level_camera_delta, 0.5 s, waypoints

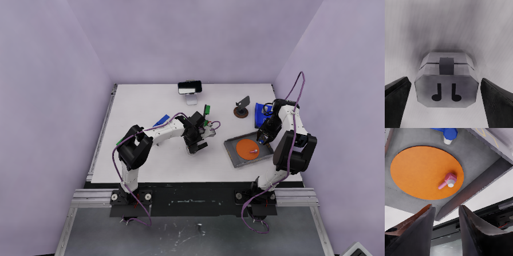R 369 842 439, 0 100 -1, 78 -1 -63, 29. L 3 903 439, 31 94 11, 34 0 -94, 82. Camera 951, 0 85 52, 100 0 0

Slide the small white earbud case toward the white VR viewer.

R500500500500500500501 L497515497499500501499
